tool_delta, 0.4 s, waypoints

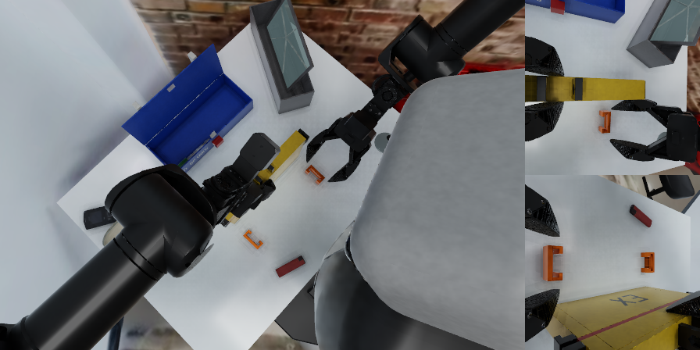R 143 809 169, -50 70 -51, -72 -1 70, 67. L 0 712 136, 35 87 36, 73 -1 -69, 30. Camera 854, 0 98 19, 100 0 0

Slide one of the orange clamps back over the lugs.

R481501519499499501501 L500500500500500500470
